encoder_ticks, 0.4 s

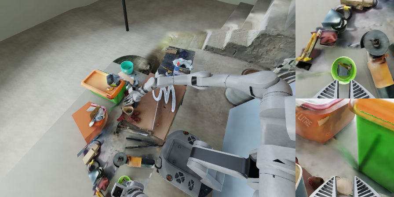R joints 1 -22 -60 -46 39 -22 21, 766 -65 58, 59 47 -66, 64 -76 3, 27. L joints 103 84 -56 -114 -143 61 60, 405 419 220, 34 4 -94, 11 -99 0, 18. Camera 338 315 1007, 25 -46 -85, -88 -47 0
2062,1798,1366,1528,2491,1793,2290,27,3220,3003,1411,750,420,2737,2735,18

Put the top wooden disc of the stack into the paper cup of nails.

2179,1774,1270,1461,2408,1685,2403,24,3220,3003,1411,750,420,2737,2735,19
